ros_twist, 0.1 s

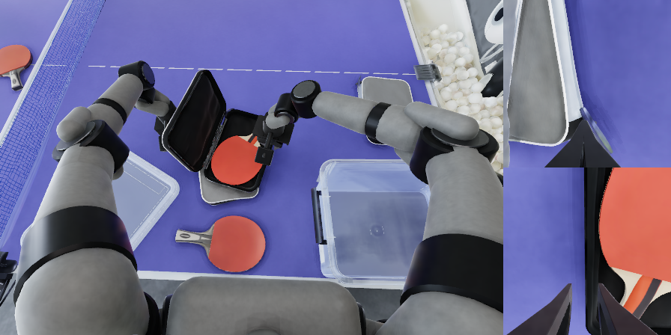R 446 -27 86, 1 0 -100, 26 97 0, 21. L 478 241 66, -7 -24 -97, -10 97 -23, 0. Camera 49 12 775, 42 2 -91, 4 -100 0

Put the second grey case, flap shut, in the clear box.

right_twist: {linear: {x: 0.022, y: 0.007, z: -0.094}, angular: {x: 0.01, y: -0.02, z: 0.02}}
right_gripper: {position: 0.021}
left_twist: {linear: {x: -0.001, y: 0.006, z: -0.002}, angular: {x: 0.02, y: -0.01, z: -0.01}}
left_gripper: {position: 0.000}
